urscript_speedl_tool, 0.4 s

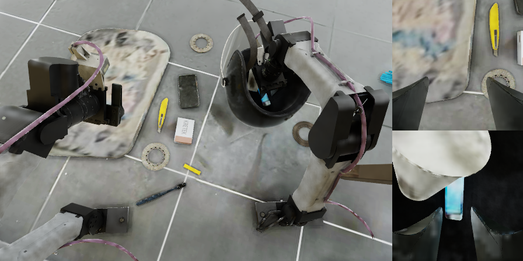R 265 653 350, 10 98 15, 96 -13 23, 36. L -228 518 228, 14 76 63, 97 0 -22, 73. Camera 728, 2 95 30, 100 -2 0

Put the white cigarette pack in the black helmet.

speedl(in_tool([-0.001, -0.014, -0.214, 0.08, 0.10, 0.20]), a=5) # right
rq_move(149) # right
speedl(in_tool([0.000, 0.000, 0.000, 0.00, 0.00, 0.00]), a=5) # left
rq_move(37) # left
